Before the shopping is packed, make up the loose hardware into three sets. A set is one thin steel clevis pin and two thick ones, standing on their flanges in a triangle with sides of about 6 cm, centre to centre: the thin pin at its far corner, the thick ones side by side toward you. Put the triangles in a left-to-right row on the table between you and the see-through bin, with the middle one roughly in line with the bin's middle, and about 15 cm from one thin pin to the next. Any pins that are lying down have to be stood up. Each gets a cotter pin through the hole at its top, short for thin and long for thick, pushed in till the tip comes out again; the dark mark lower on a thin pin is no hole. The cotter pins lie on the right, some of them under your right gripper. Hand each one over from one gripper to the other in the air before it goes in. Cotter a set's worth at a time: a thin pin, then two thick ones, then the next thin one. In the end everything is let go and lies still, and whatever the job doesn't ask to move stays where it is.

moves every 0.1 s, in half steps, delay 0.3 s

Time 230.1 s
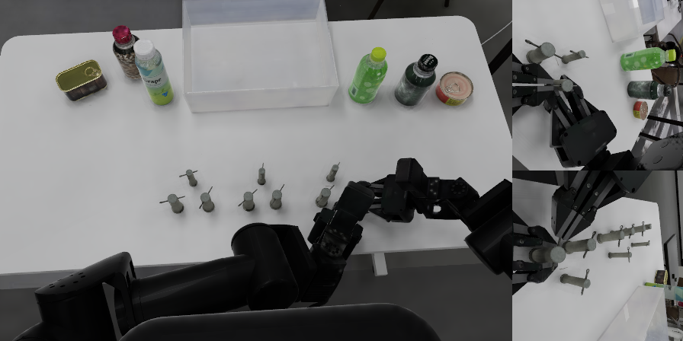C568 R552705316421557521526500597019e614627235 L550698309538564567587500451004e448642249

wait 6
R501504497500500500518 L500500500500500500514
R501504497500500500518 L500500500500500500514
R499502498500500500516 L500500500501500502511
R498496504
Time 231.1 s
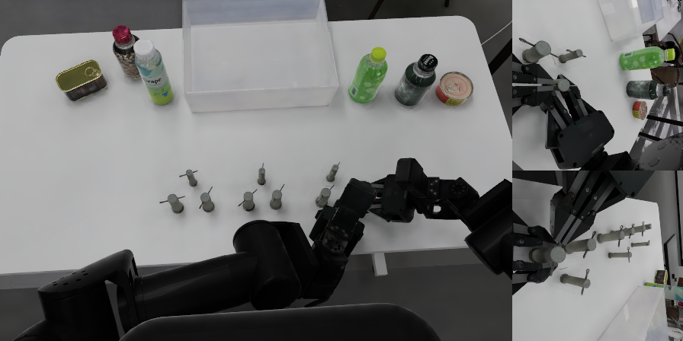C568 R552705316421557522526500597020e614627235 L550698310538564567587500451004e449642250

R498496504
R499496503
hold
R517484497 L492494486
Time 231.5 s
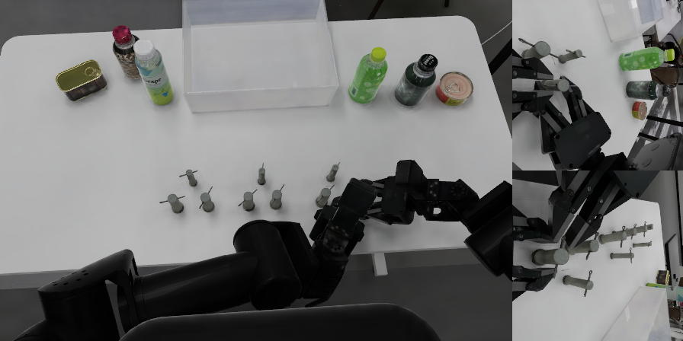C568 R552706316421558521526500596036e614627235 L550698310538564567587500451016e449642250

R533472492 L484488473
R551454488 L478462467
R556440485 L475438466
R567420483499500498505 L440428482499500498519
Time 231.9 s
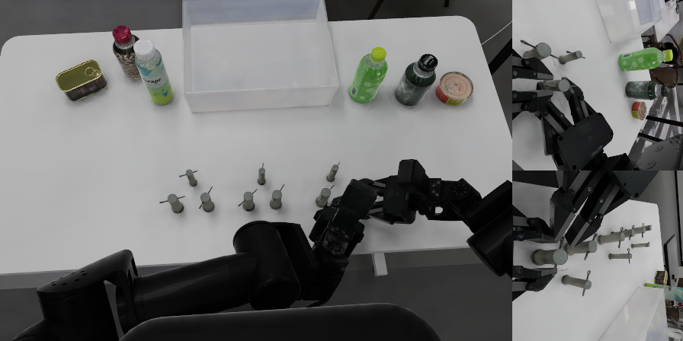C568 R554704315421557521526500597036e616625234 L550696309537563568587501451016e448642249

R571406479499500498505 L401436494499500498519
R583412476502500499517 L375450505500500500530
R590428472502500499514 L377454504502500499520
R573452475499500498515 L403466504502498499521
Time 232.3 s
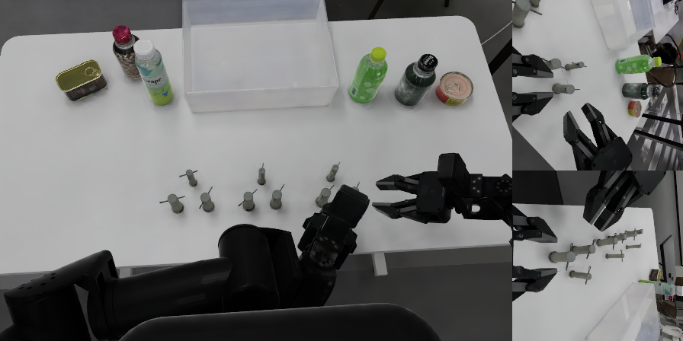C568 R566690312421557521526501596039e625615229 L541685303538564567587500451026e437641249

R553466483499500498509 L429476502500498500511
R523482491500500500505 L467488499500500500507
R510494497 L487496498
Le499506491
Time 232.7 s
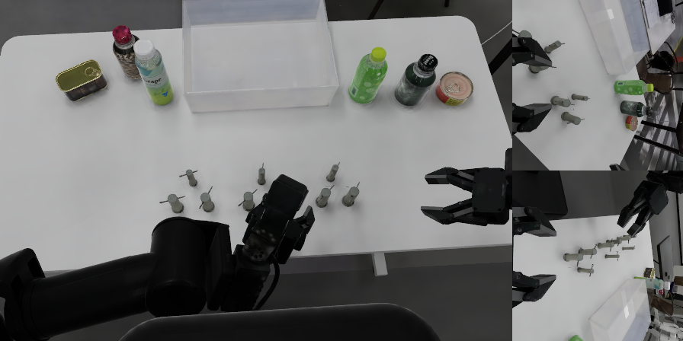C568 R581677308421558522526500596057e633601224 L520678304538564567587500451055e417635247

hold
hold
hold
hold
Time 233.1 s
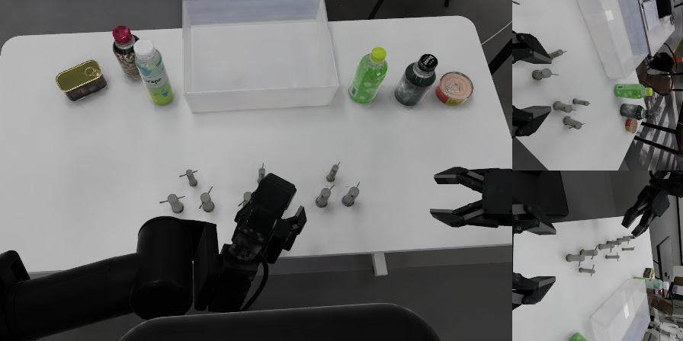C568 R583676307421558522526500596060e634599223 L517677304537564568587501451060e414634246

hold
hold
hold
hold
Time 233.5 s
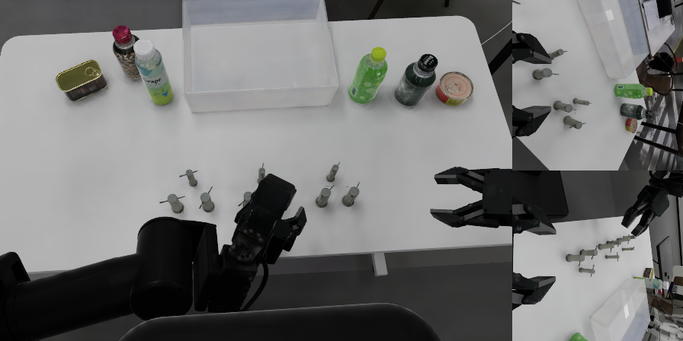C568 R583676307421558522526500596060e634599223 L517677304537564567587501451060e414634245

hold
hold
hold
hold
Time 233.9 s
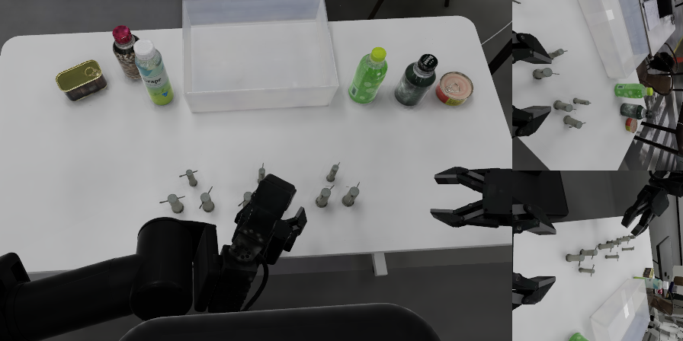C568 R583676307421558522526500596060e634599223 L517677304538564567587500451060e414634245

hold
hold
hold
hold
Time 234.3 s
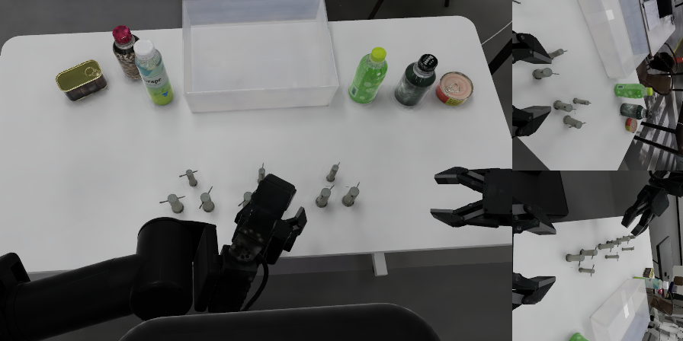C568 R583676307421558522526500596060e634599223 L517677304538564567587500451060e414634245

done
